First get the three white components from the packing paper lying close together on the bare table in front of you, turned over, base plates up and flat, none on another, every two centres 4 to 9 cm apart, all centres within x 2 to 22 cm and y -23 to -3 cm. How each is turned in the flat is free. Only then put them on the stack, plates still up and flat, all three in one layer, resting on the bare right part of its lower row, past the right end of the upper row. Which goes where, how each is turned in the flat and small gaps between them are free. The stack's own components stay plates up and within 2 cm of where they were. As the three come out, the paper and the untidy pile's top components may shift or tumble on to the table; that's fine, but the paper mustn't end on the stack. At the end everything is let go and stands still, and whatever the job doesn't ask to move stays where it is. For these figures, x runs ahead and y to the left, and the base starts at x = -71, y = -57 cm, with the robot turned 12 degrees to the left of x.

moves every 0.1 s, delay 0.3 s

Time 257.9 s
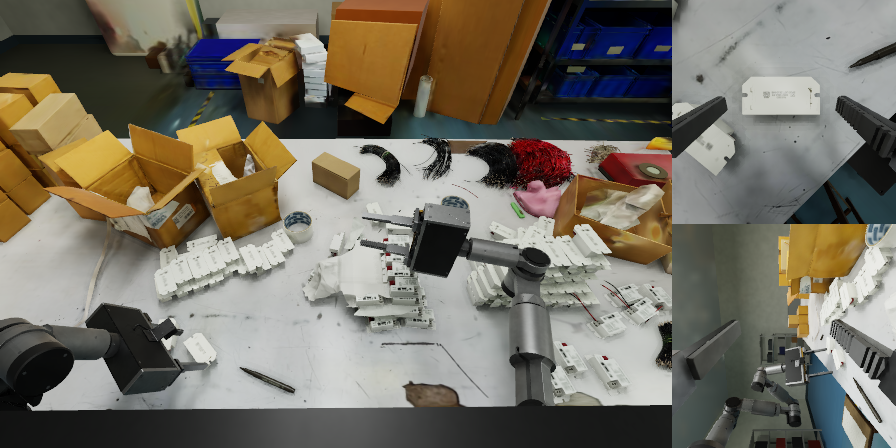C548 R515619354403501524501600501076e569622268 L427666314530590531571500430092e395633232 E500548

hold
L501504501500501500500
L502507502
L504512503
L505515504
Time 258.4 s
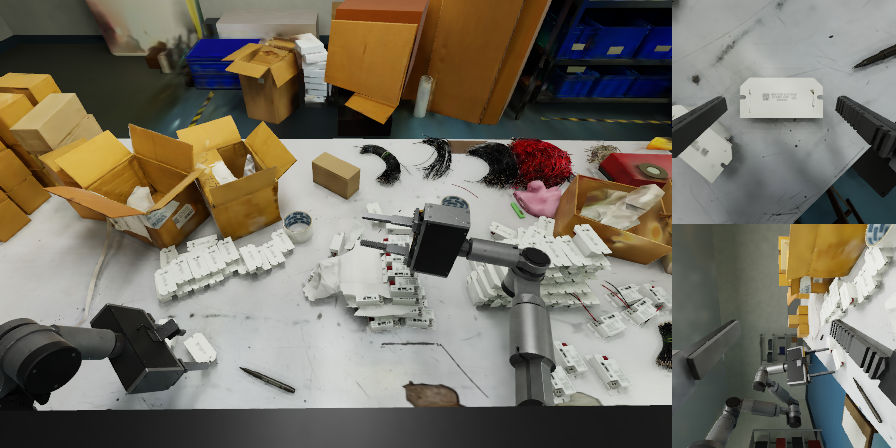C548 R515619354403501524501600501076e569622268 L428667314530590531571500429092e395633231 E500548

L504512503
L502507502
L501503501501500500460
L501501501500500500460
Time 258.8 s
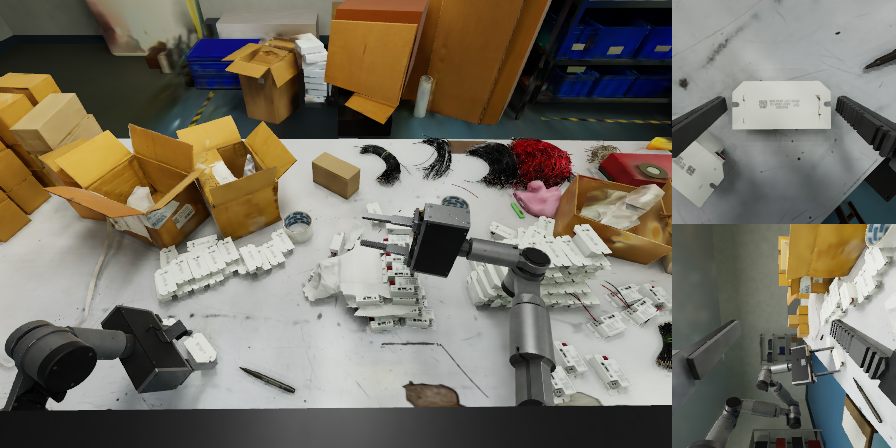C548 R515619354403501524501600501076e569622268 L429672315530590530571500429092e395633230 E500548

L500501500500500500460
L500500500500500500460
L500500500500500500460
L500499500500500500460
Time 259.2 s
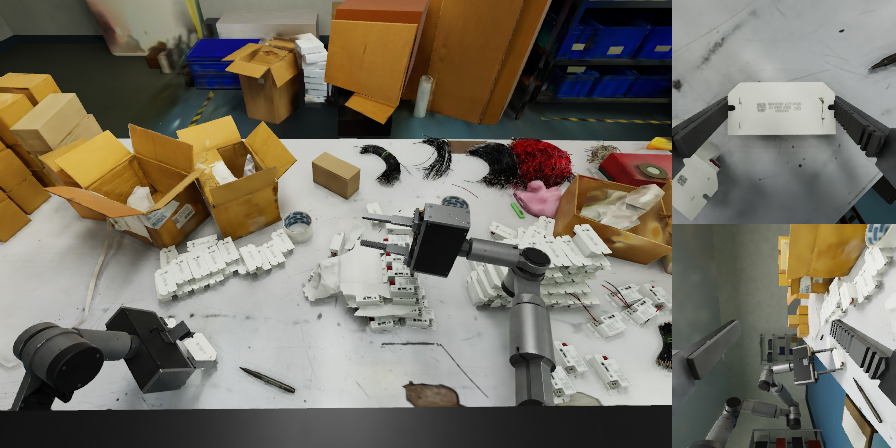C548 R515619354403501524501600501076e569622268 L430673316530590531571501429079e396633230 E500548

hold
L500492500
L500484500
L502469506
L505458510
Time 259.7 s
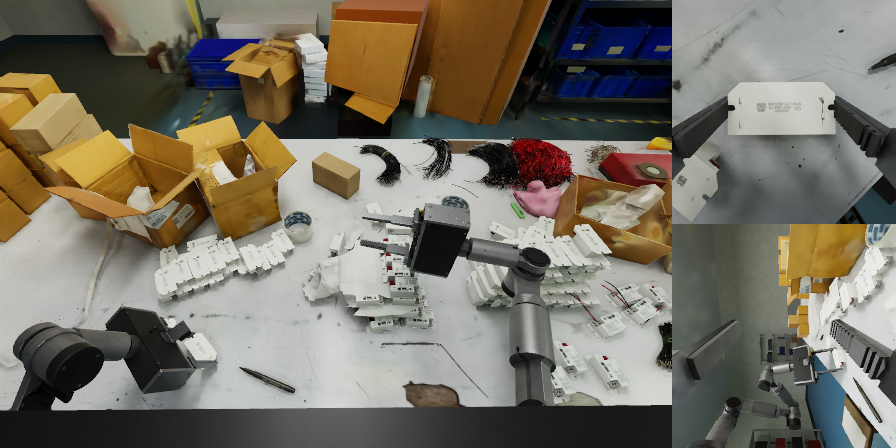C548 R515619354403501524501600501076e569622268 L430672315530590530570500429079e396633232 E500548

L514463529501503500490
L523474546501506500490
L528482555501507500490
L528487556500508500490
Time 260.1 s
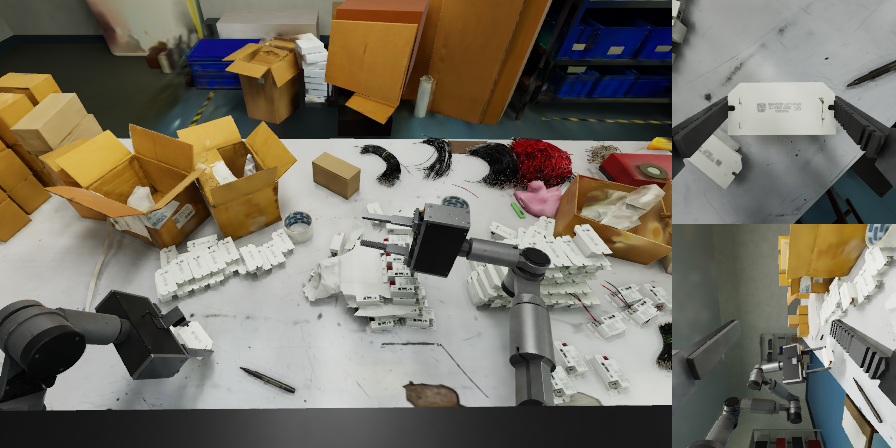C548 R515619354403501524501600501076e569622268 L432659320531590530569500428079e398632246 E500548

L528490556500508499490
L528491557501508499490
L528493557501508500490
L528493557501507500490
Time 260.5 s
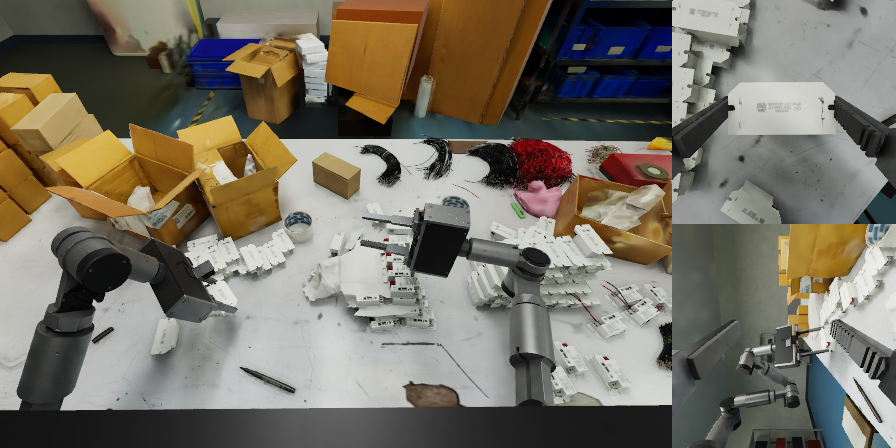C548 R515619354403501524501600501076e569622268 L444654343534591525561500420079e402625270 E500548

L525496553501506500490
L522499549500505500490
L511508534
L502515523
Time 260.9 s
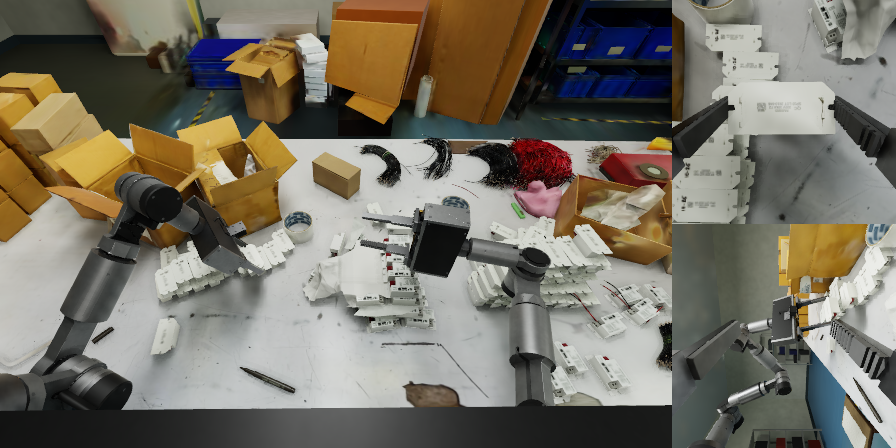C548 R515619354403501524501600501076e569622268 L456653366537590522552500415079e407614288 E500548

L499518510
L500513503
L500507500
hold
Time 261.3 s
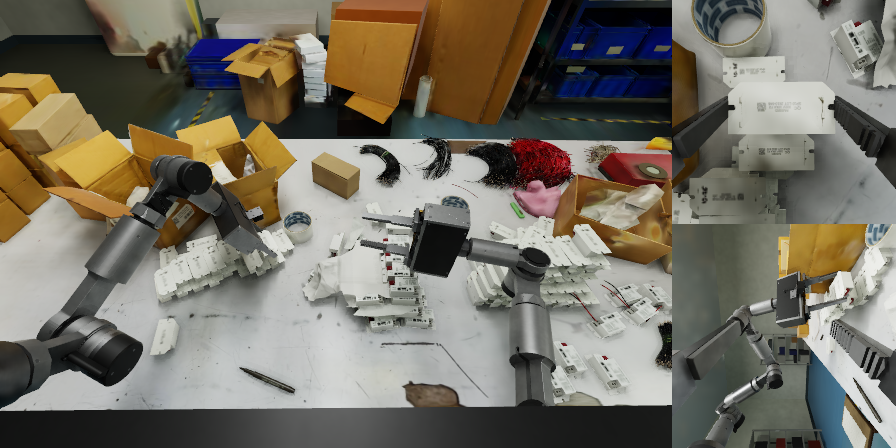C548 R515619354403501524501600501076e569622268 L459658377537590521550500413079e410607296 E500548

hold
hold
hold
L500504501500501500490
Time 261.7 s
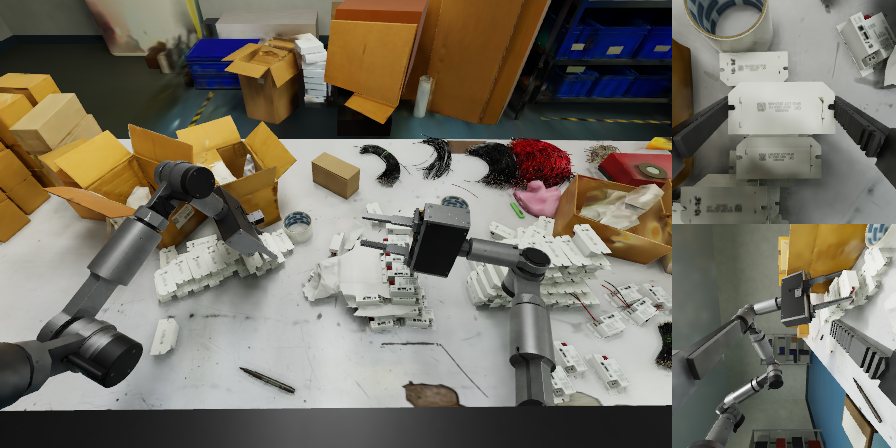C548 R515619354403501524501600501076e569622268 L459660377537590521550499413079e410607296 E500548

L499508502500502500490
L499510502
L500511501
L500508500
L500505499
L500502500500500500514
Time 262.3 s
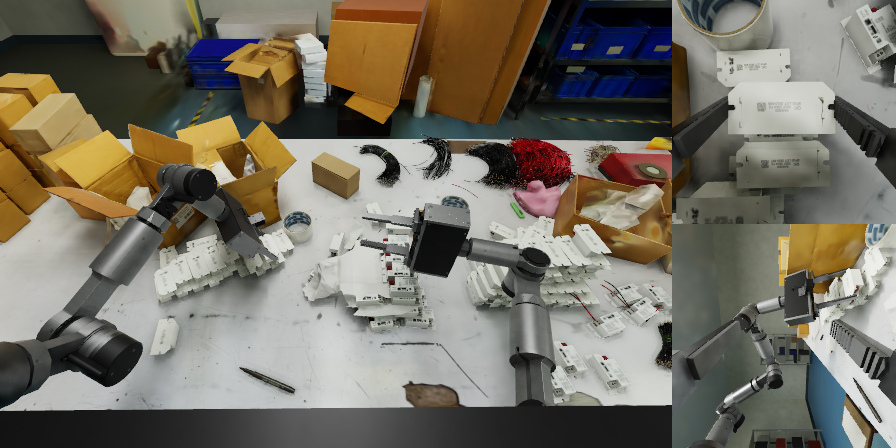C548 R515619354403501524501600501076e569622268 L459664378538590521548500412079e410607296 E500548

L500500500500500500514
L500499500500500500511
hold
hold
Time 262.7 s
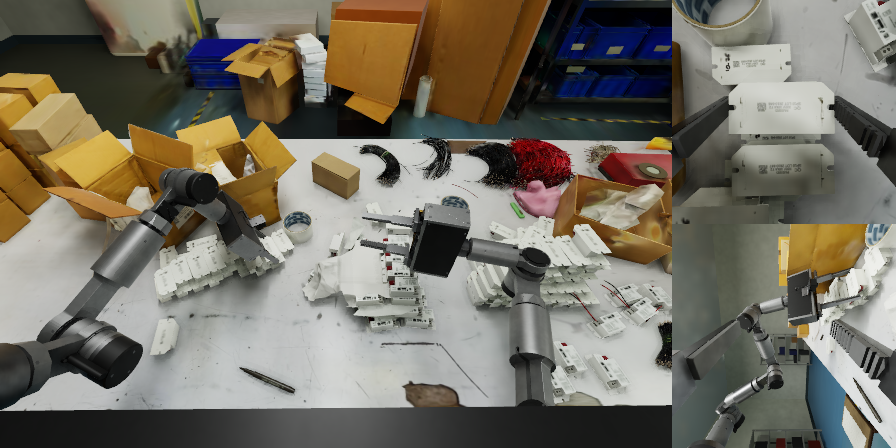C548 R515619354403501524501600501076e569622268 L459665377538590521548500412092e410608295 E500548

hold
L501491499
L501482497
L490474486
L479471475
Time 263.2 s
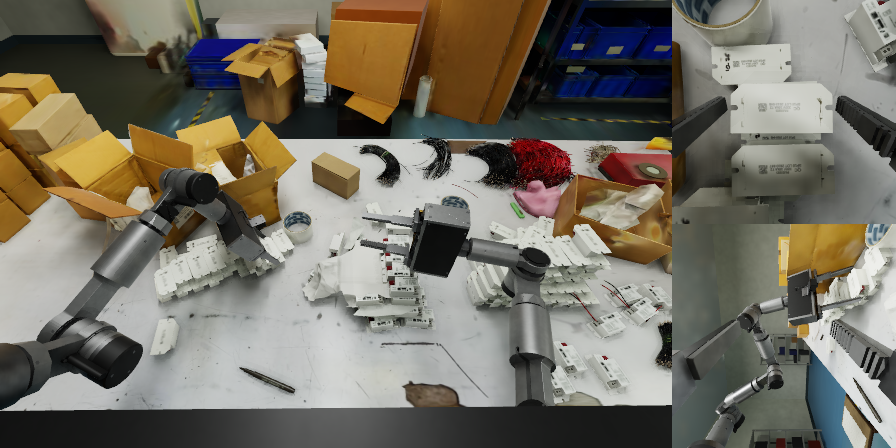C548 R515619354403501524501600501076e569622268 L459664377538590520548500412092e409608295 E500548

L464484464500502500500
L455496457500504500500
L450504453499507501500
L451504454500510500500
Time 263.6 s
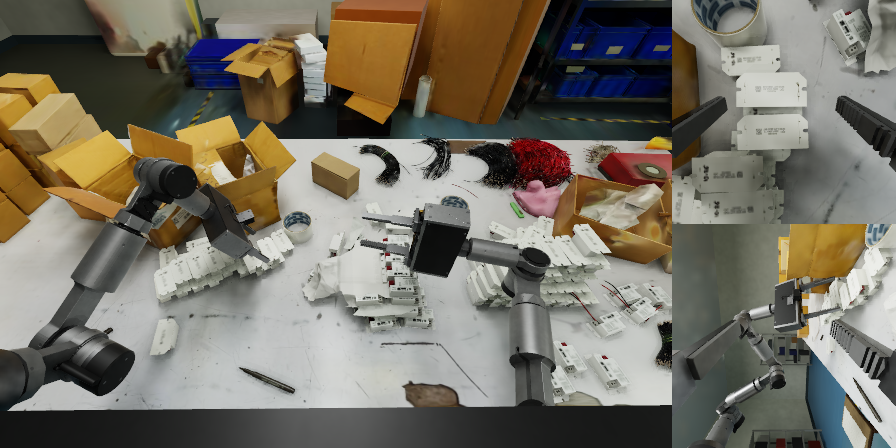C548 R515619354403501524501600501076e569622268 L452653368539590521547501411092e403612290 E500548

L450506454500511500500
L451506454499512500500
L451506454499512500500
L451507454500512500500
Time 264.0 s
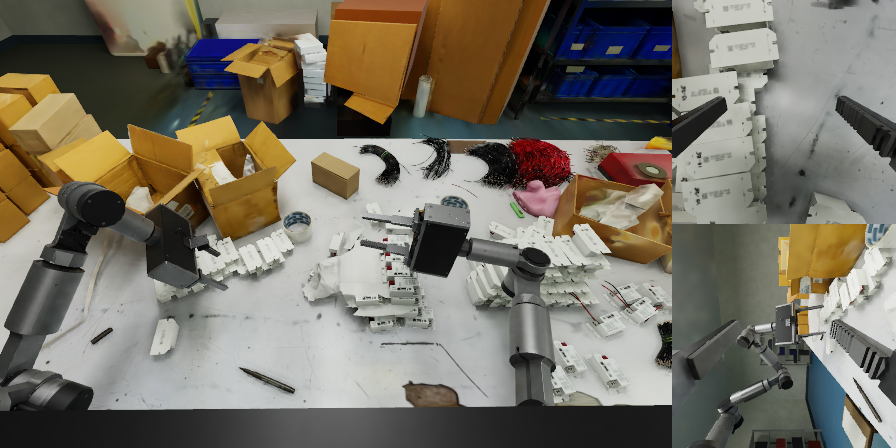C548 R515619354403501524501600501076e569622268 L433655351541590517536501407092e389618279 E500548

L453508456500511501500
L457508459499509501500
L474514472499506500500
L491521484
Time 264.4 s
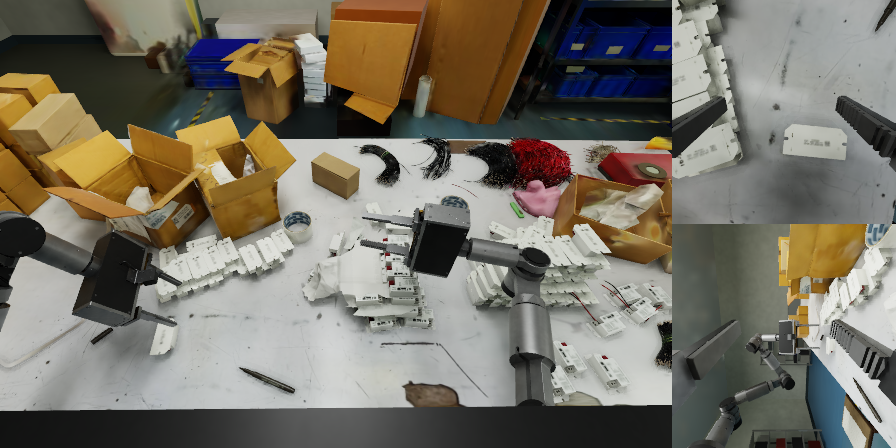C548 R515619354403501524501600501076e569622268 L412657332543590509519501402092e374620265 E500548

L502519493
L505515498
L503507501
L501502500
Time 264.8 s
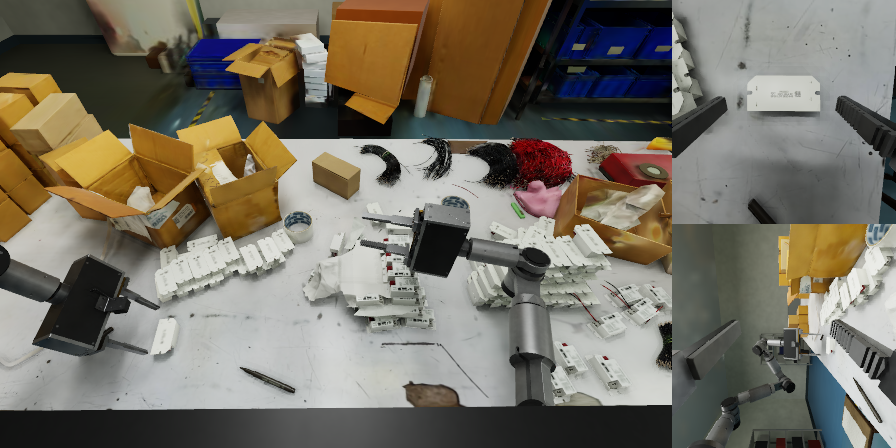C548 R515619354403501524501600501076e569622268 L403665322543590505512500401092e368620254 E500548

hold
hold
L502503500500501500500
L505506500
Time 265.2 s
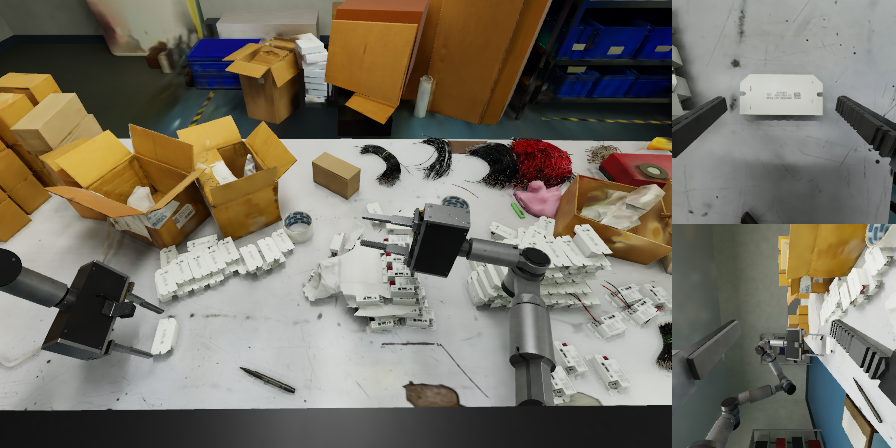C548 R515619354403501524501600501076e569622268 L404667322543590505512500401092e369621253 E500548

L507512501
L508515501501501500500
L506512500
L504508500
L502504500499500500460
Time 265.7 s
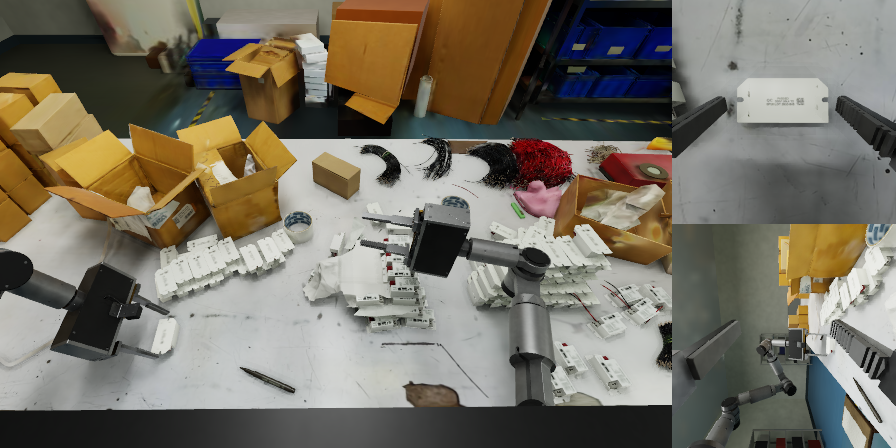C548 R515619354403501524501600501076e569622268 L407671323543590506510501401092e371622253 E500548

L501501500499500500460
L501500500500500500460
L500500500500500500460
L500500500500500500460
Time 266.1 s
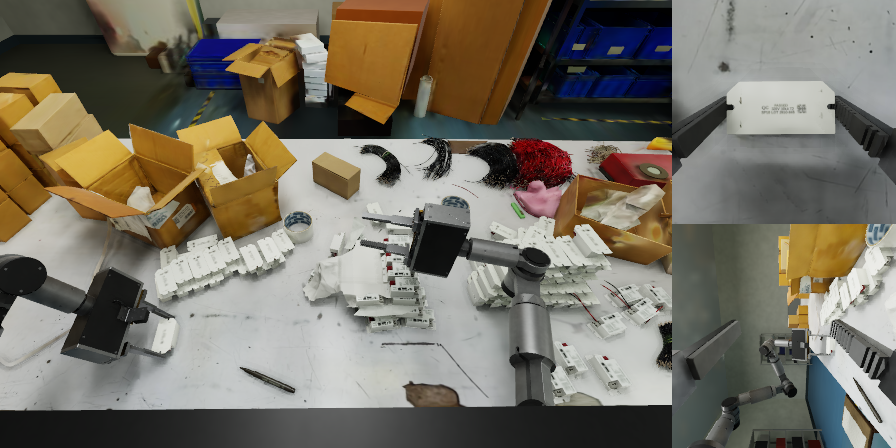C548 R515619354403501524501600501076e569622268 L408673323543590505510501401080e372623252 E500548

L500500500500500500460
L500491500
L500482500
L506468506
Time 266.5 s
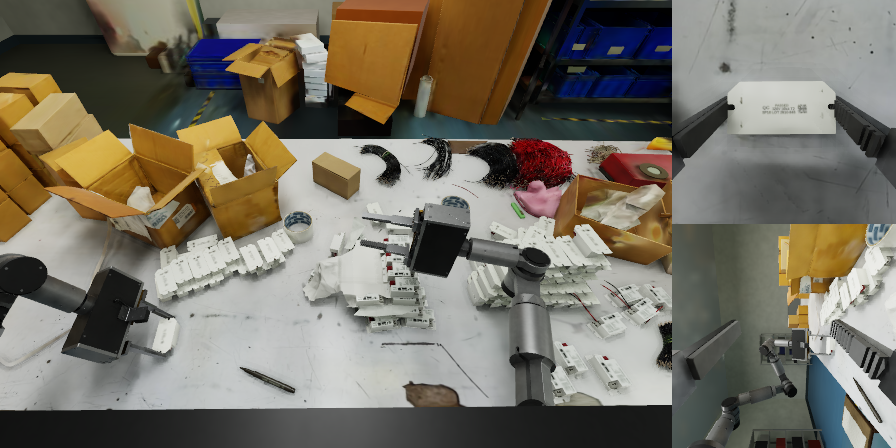C548 R515619354403501524501600501076e569622268 L408673323543590505510501401079e372623253 E500548

L511458511
L526465526501497500490
L539477538501494500490
L546485544501492500490
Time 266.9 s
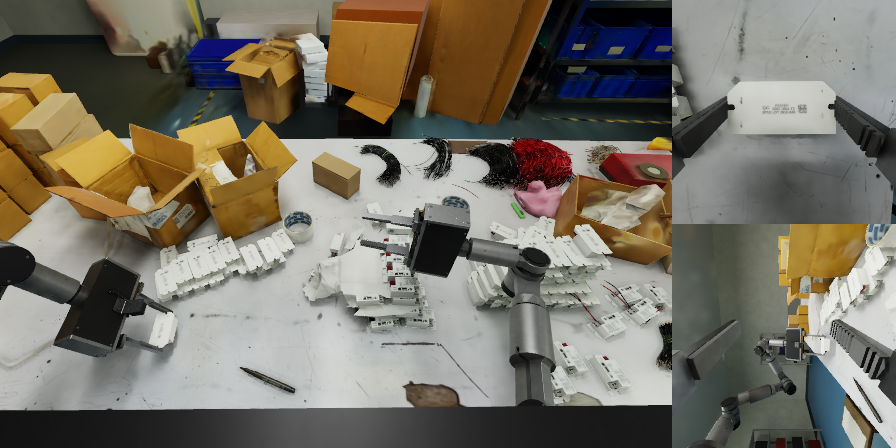C548 R515619354403501524501600501076e569622268 L410661324543590505510500401079e373621259 E500548

L547489545501491500490
L547492545501491500490
L547493545500490500490
L547494545500489500490
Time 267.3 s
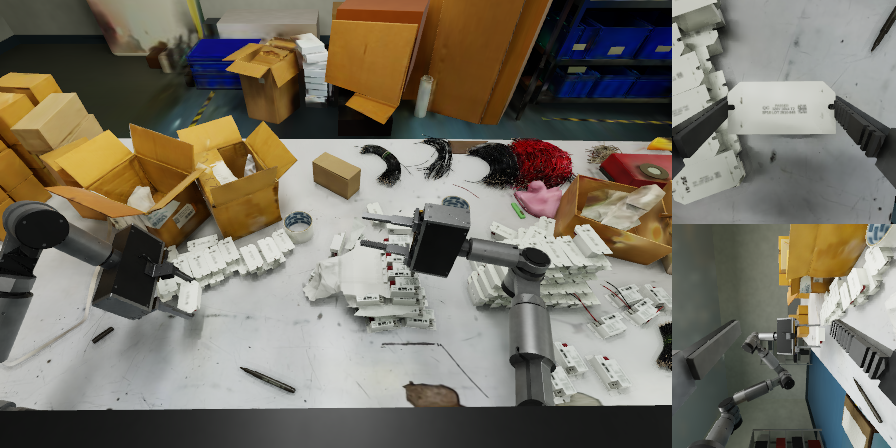C548 R515619354403501524501600501076e569622268 L428654341542590510522500402079e383619275 E500548

L547494545501489500490
L547495545501490500490
L547497545501491500490
L543498543501493500490
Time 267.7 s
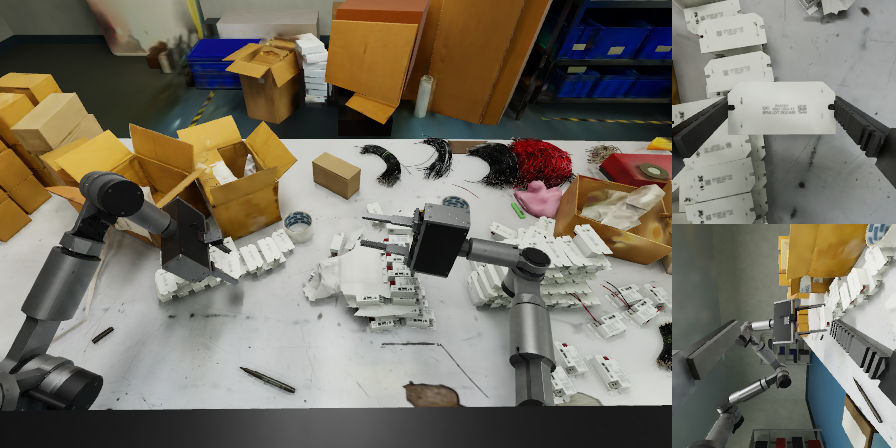C548 R515619354403501524501600501076e569622268 L447653360540590516538500407079e398613288 E500548

L539499540500494500490
L524508531500496500490
L511516523
L502517511
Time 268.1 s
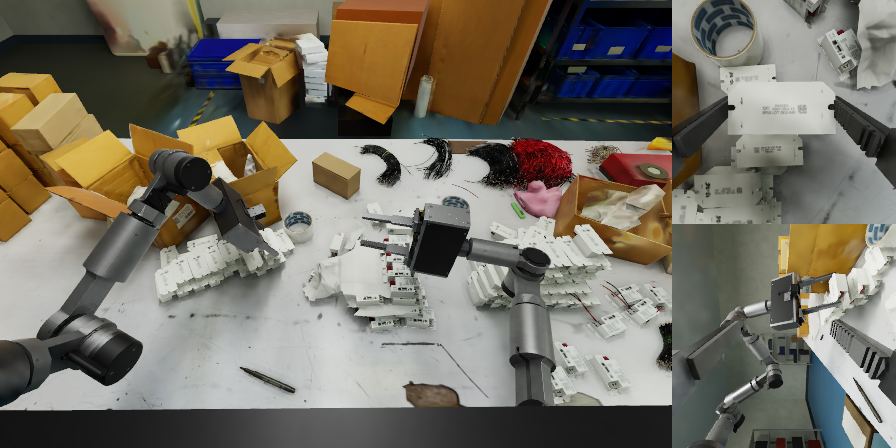C548 R515619354403501524501600501076e569622268 L465653378537591520548500412079e412605298 E500548

L501513503
L500508500
L500503500
hold
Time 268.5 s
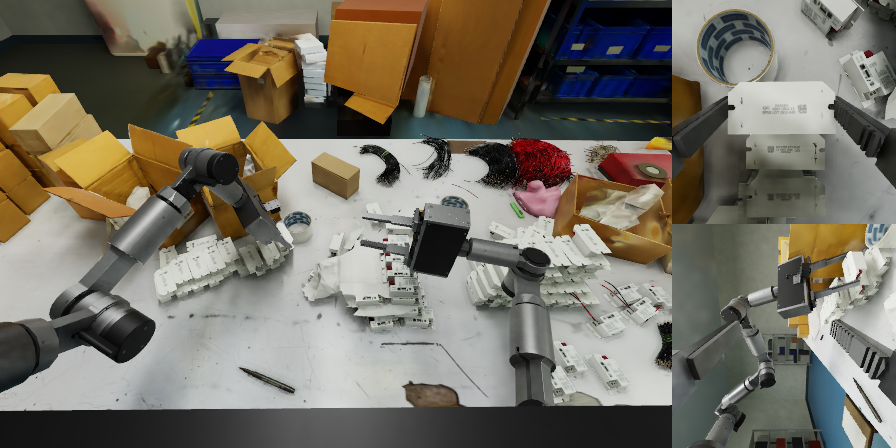C548 R515619354403501524501600501076e569622268 L468659383537591521549501413079e416599302 E500548

hold
hold
hold
L502505500
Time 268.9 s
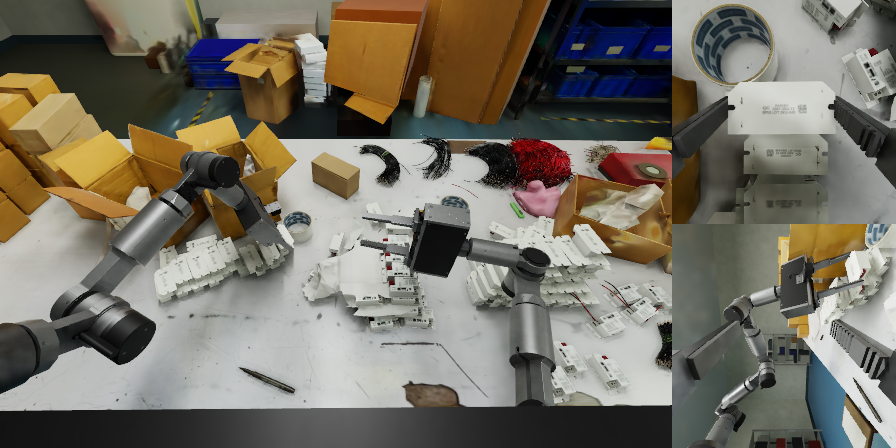C548 R515619354403501524501600501076e569622268 L468660383537591521549500413079e416600301 E500548

L503509501
L502511500
L501512500
L500509500
L500506500
L500502500500501500514
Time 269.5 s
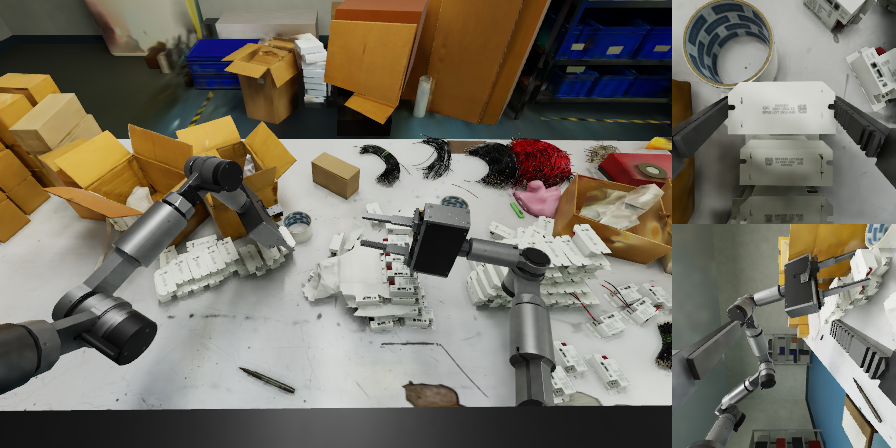C548 R515619354403501524501600501076e569622268 L469664384537590522550500413079e417600301 E500548

L500499500500501500514
L500499500500500500511
hold
hold
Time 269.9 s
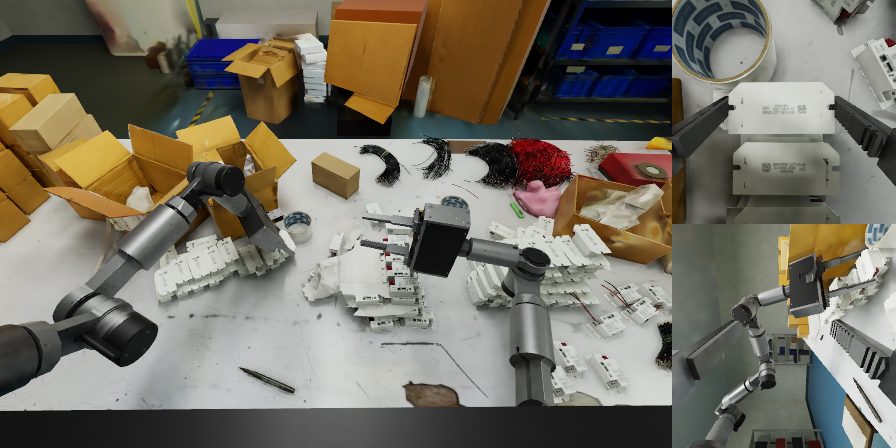C548 R515619354403501524501600501076e569622268 L469666384537590521549500413092e417600301 E500548

hold
L500491500
L500482500
L496468494
L490458487
L485465481
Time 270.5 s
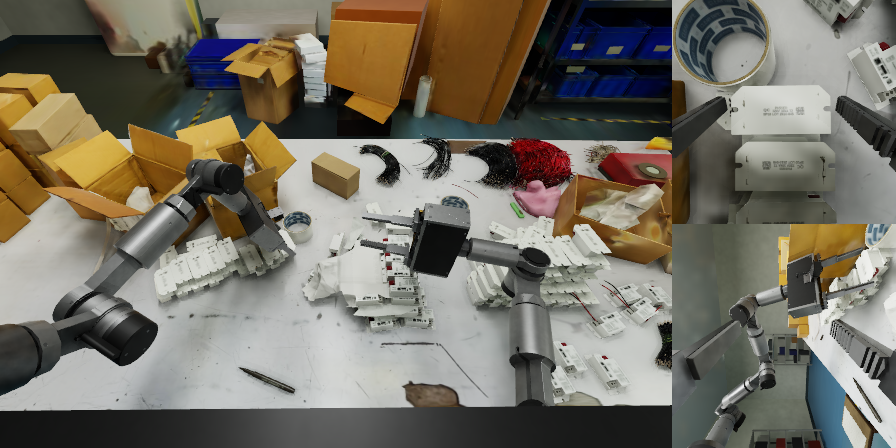C548 R515619354403501524501600501076e569622268 L469662384537590521548501413092e416600301 E500548

L483474478
L487484483
L492490489
L496496495
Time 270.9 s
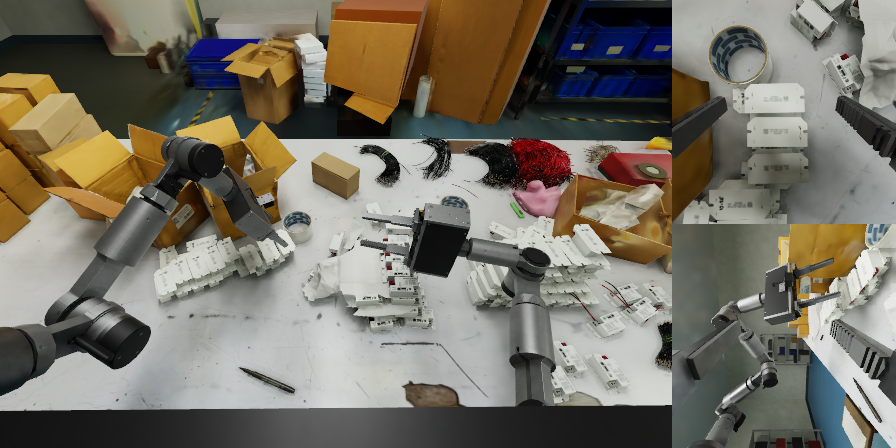C548 R515619354403501524501600501076e569622268 L464647376537590521548501412092e413602300 E500548

hold
hold
hold
hold
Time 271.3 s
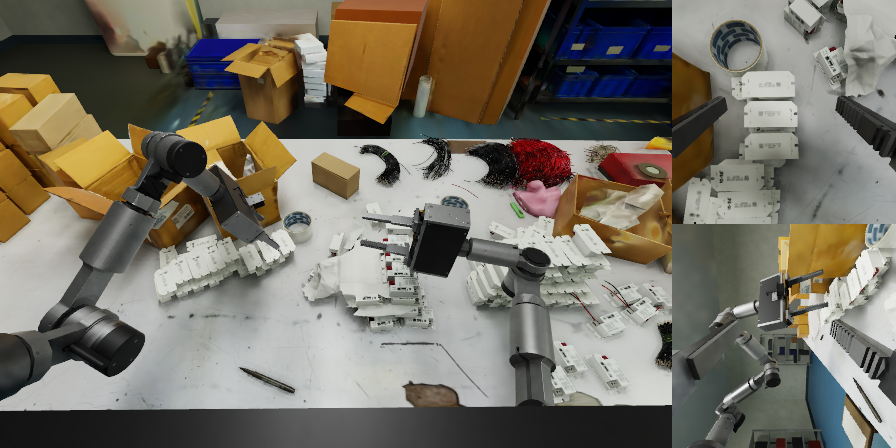C548 R515619354403501524501600501076e569622268 L462644374537590521548501412092e411604298 E500548

hold
hold
hold
hold
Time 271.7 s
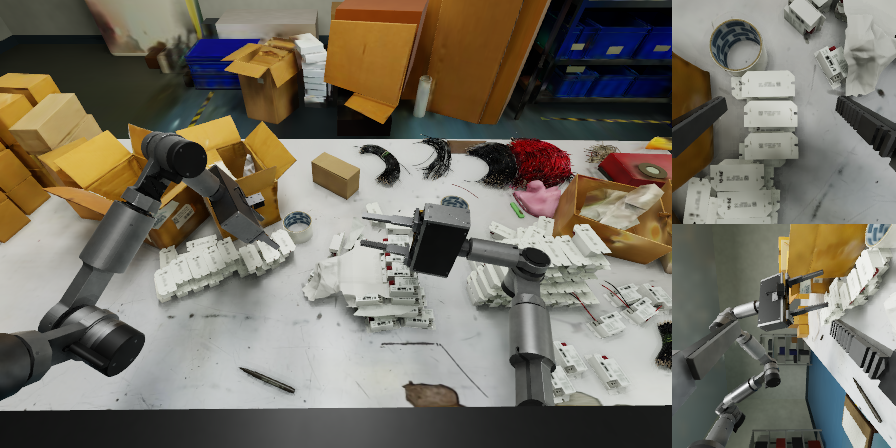C548 R515619354403501524501600501076e569622268 L462644374537590521548501412092e411604298 E500548

hold
hold
hold
hold
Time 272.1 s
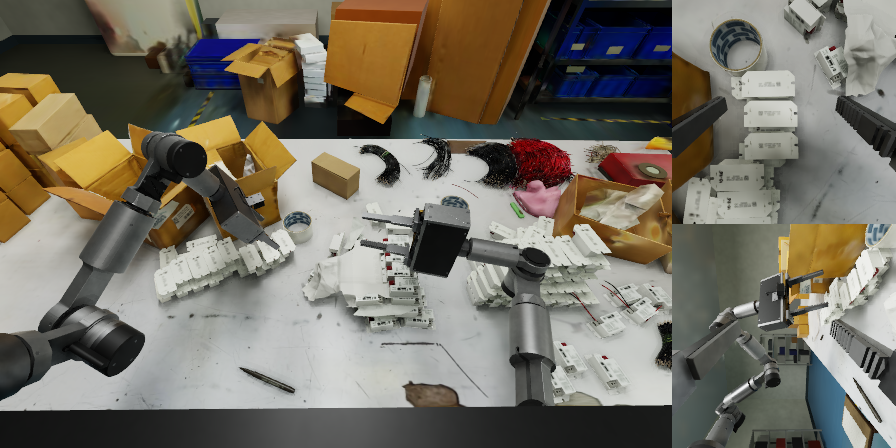C548 R515619354403501524501600501076e569622268 L462644374537590521548501412092e411604298 E500548

hold
hold
hold
hold
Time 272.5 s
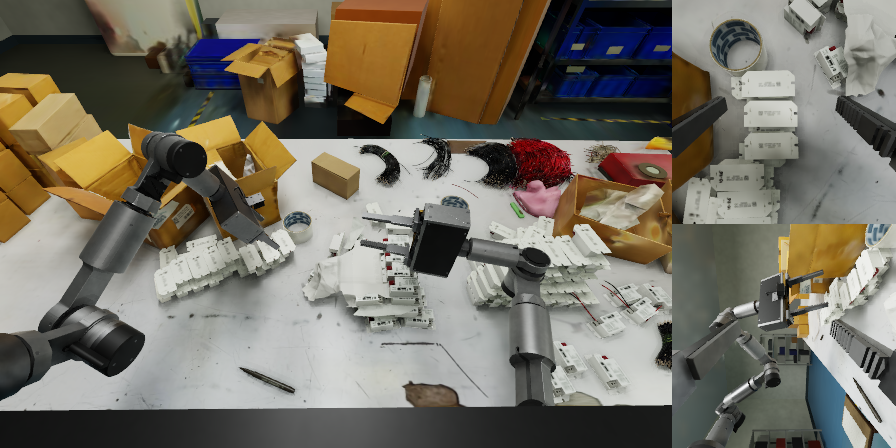C548 R515619354403501524501600501076e569622268 L462644374537590521548501412092e411604298 E500548

done
